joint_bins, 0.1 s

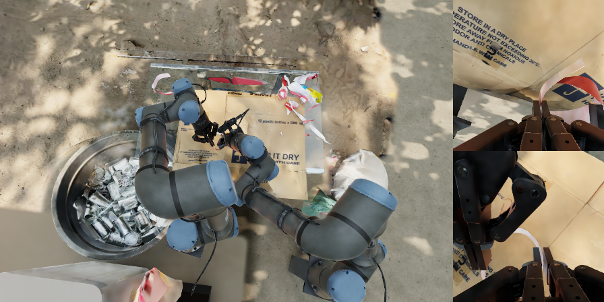R joints -25 -120 -105 -11 85 7, 451 282 100, 32 47 -82, 82 -57 0, 6. L joints -59 -101 -112 -90 78 -18, 400 325 101, -35 -45 -82, 79 -61 1, 3. Camera 53 148 1246, 28 9 -96, 29 -96 0

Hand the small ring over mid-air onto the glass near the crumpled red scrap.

128 128 128 128 129 127 81 128 128 128 128 128 128 0
